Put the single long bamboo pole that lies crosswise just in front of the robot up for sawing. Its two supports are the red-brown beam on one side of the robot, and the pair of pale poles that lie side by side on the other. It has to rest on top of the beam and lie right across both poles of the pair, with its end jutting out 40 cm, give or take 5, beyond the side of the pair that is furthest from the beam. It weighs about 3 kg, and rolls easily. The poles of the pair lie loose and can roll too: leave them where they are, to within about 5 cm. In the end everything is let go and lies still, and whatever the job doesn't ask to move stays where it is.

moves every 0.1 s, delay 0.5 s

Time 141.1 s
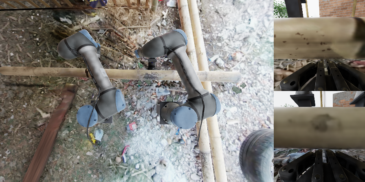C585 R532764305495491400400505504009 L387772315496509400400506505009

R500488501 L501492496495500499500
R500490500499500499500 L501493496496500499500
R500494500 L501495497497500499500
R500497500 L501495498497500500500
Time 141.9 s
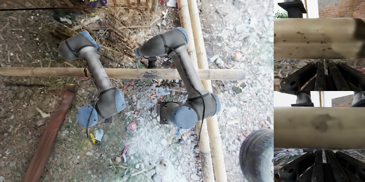C585 R531755305495486401400507504009 L387767313495498400400507505009

R500500499 L501496498
R500500499500500501500 L500494498498500500500
L500494500
L500494499497500501500
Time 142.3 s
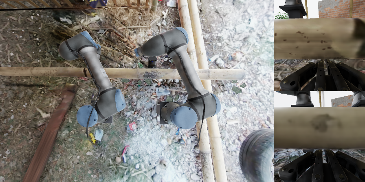C585 R531755305495486401400506504009 L386765313495494400400506505009

L500495499
R499500501 L500495499
L501496499
R499500501500500501500 L500496499498500500500
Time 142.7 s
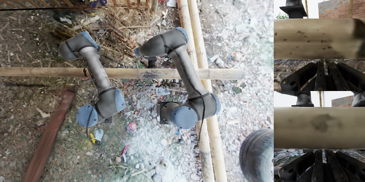C585 R531755305495486401400506504009 L386764312495493400400506505009

L500495499
L500500500500500500500
R500500500 L500500500500500500500
L501497499
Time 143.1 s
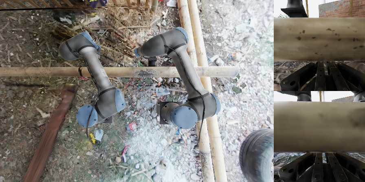C585 R531755305495486401400505504009 L386763312495492400400505505009

L501505501
L501505501
L502509501
L502506499
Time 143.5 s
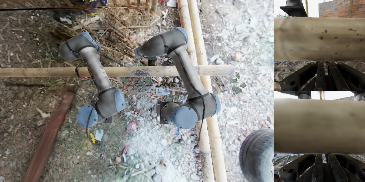C585 R531755305495486401400504504009 L386764312494492400400505505009

L503509500
R500500500 L503507499
R500501500 L503505499
R500502500 L502501498
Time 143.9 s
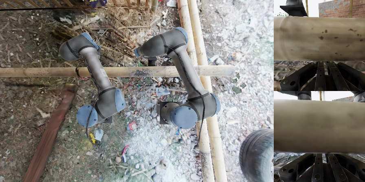C585 R531755305495486401400504504009 L386766313495493400400504505009

R505502500 L502501498
R505502500 L502501498
R504502500 L502501499
L501501499
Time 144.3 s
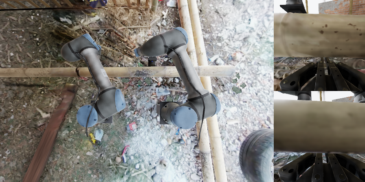C585 R531755305495486401400504504009 L386768313494493400400504505009

hold
hold
hold
hold
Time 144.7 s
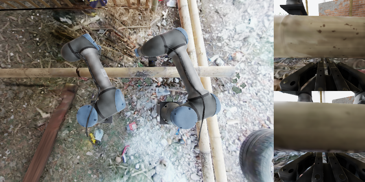C585 R532756305495486401400504504009 L386768313494492400400504505009

hold
R502500500500499498500 L495502501502497498500
R503500500500498496500 L489503502503494497500
R503500500500498496500 L490503503503495497500
L488501503502497499500
L488501501502498500500
L483502502503497500500
L484502502503497500500
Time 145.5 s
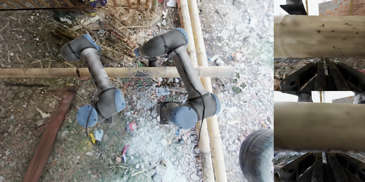C585 R532756305496486401400507503009 L385769313497494400400507502009

L483501503503497500500
L483501502503497500500
L487501502
L487500502502498501500
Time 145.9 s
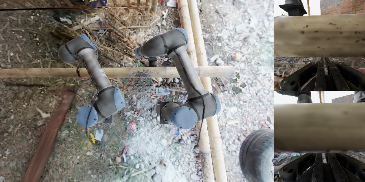C585 R532756305496486401400508503009 L380769313501497400400508498009

L486500502
L483501501501498501500
L483501501502498500500
L483501501502497500500
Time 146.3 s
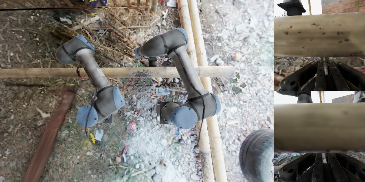C585 R533756305496486401400508503009 L375770314505500400400508495009

L483501501502497500500
L487500502
L489500500501498500500
L488499500
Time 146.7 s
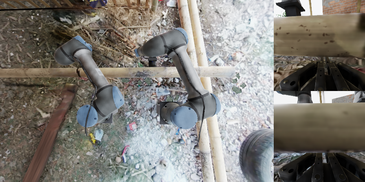C585 R533756305496486401400508502009 L370770315507502400401507493009

L486499500500498500500
L492498499
L497497499499499500500
L500495499498500500500
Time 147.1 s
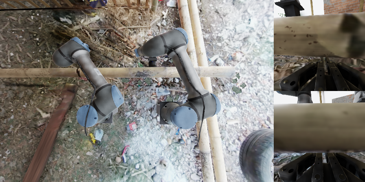C585 R533756305496486401400508502009 L365770315510504401401508490009

R500499500 L499494501
R500499500500500501500 L499494500498500500500
R499499500 L499494499497500501500
R499500500500500502500 L498491500496500501500
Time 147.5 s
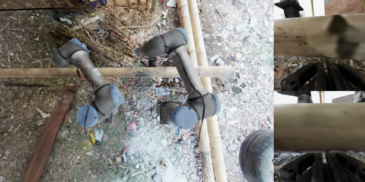C585 R533756305496486401400508502009 L362770314512503401401508488009

R499500500 L498489500496500501500
L498489500497501500500
L498492500
R499500500501500501500 L498492500498500500500
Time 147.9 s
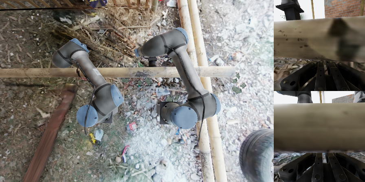C585 R533756305497486401400508502009 L362768315512501401401507488009

R499499500 L498491501498500501500
R499499500500500502500 L498490501
L499492500498500501500
L499491501
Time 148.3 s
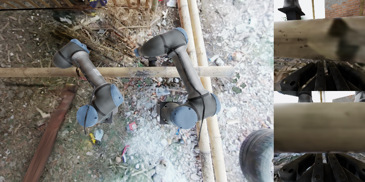C585 R532756305497486401400507502009 L361766314512497401401506488009

L499490502498500500500
L499493500
L499492501
R500500500500500501500 L499493501499500501500
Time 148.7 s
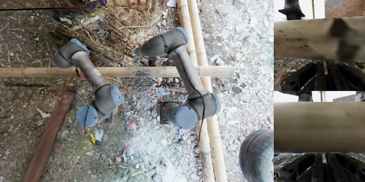C585 R532755305497486401400505502009 L361764314511495401401505488008

L498492502
R500499500 L498492502
L498493502
L498492502499500500500
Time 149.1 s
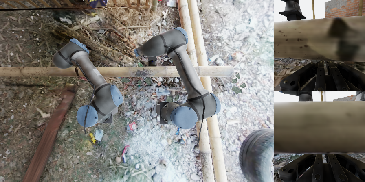C585 R532755305497486401400505502009 L361763314511493401401505488008

L498492502
R499499501500500501500 L498493502
L499495501499500501500
L499494501
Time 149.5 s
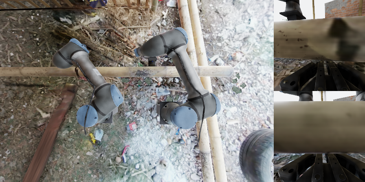C585 R532755305497486401400504502009 L361762314511493401401504488009

L499493501
L499494500
L499494501
L499495502
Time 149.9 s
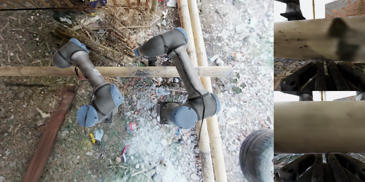C585 R532755305497486401400504502009 L361761314511492401401503488009

L499496502
L499496502
L499496502
L499496501
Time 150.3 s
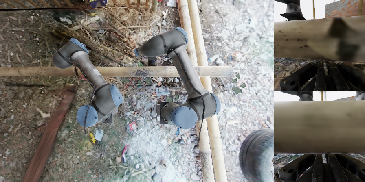C585 R532755305497486401400504502009 L361760314511491401401503488009

L499497501
hold
hold
hold
hold
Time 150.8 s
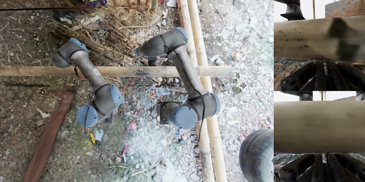C585 R532755305497486401400504502009 L360759314511491401401503488008

R502500500 L501500499
R503500500 L503500498
R506500499500499501500 L506500496
R508500499 L508500496499499500500
R512500498 L512500495
R514500498 L514501494
R514500498 L514502493
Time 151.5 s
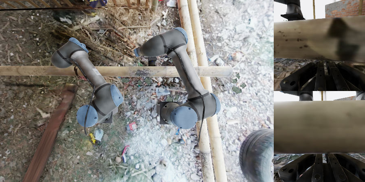C585 R532755305497486401400503502009 L361759314512491401401503488009

R514500498501499499500 L513501494
R514500498 L514500494500499500500
R516500498 L516500493
R515501498500499500500 L516500493
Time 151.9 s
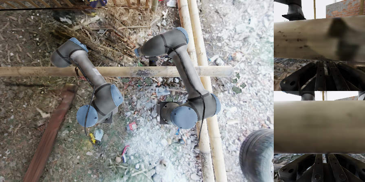C585 R536755305498485401400502501009 L364759312512490401401503487009

R515501498 L515500493500499500500
R515500498 L515501493
R515500498 L515501493
R515500498 L515501493500499500500
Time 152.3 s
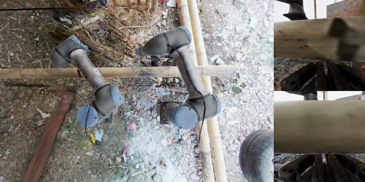C585 R541755304499486401400503500009 L369759309513490401401503486009

R515501498500499500500 L515500493
R515500498 L515500493
R515500497 L515500493501499500500
R515500497500499500500 L516500493
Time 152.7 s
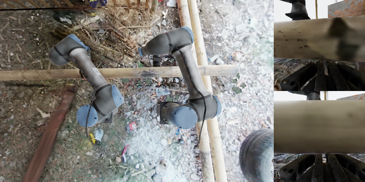C585 R546755303500486401400503499009 L375759307514490402401503486009

R515500498 L516500493500498499500
R515500498 L516501493
R515500498 L515501493
R515501497500499499500 L516501493
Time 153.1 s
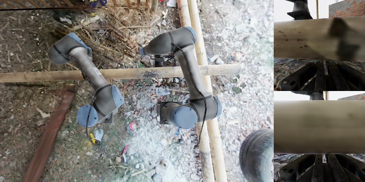C585 R551755303501486401400503498009 L380759304515490402401503485009

R515501498 L515500493
R515500498 L515500493500499500500
R515500498 L516500493
R515500497500499500500 L516501493
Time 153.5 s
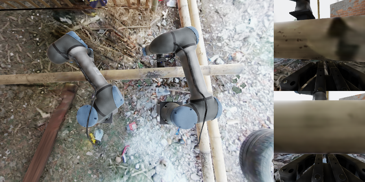C585 R557755302502486401400503497009 L385759301517490402402503483009

R515501497 L516501493500499500500
R515500497 L516501492
R515500498 L516500493
R515500498500499500500 L516500493
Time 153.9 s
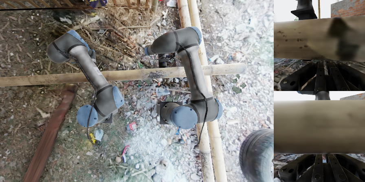C585 R562755301503486401400503496009 L391759299518490402402503482009

R515501498 L515500493500499500500
R515501497 L516501492
R515500497 L516501492
R515500497500499500500 L516501493500499500500
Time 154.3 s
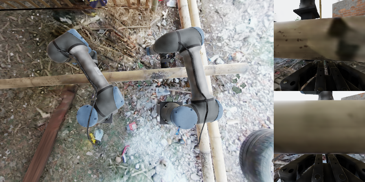C585 R568755300505486401400503495009 L396759296519490402402503481009

R509500498 L510500495
R509500498 L510500495
R511500498 L512500494
R515500498500499499500 L517500492500499499500
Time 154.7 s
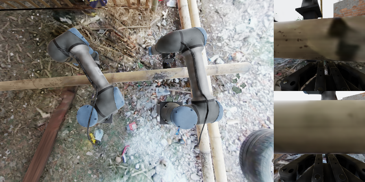C585 R573755300506486401400503494009 L401759294519490402402503480009

R515501498 L516501492
R514501498 L516500493500498500500
R515501497 L516501493
R515501497 L516500493
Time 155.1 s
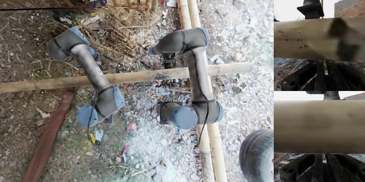C585 R577755299507486401400503493009 L405759292520490403402503479009

R510501497 L511501494
R510500498500499500500 L511500494
R511500497 L512501494501499500500
R515500497 L516500492
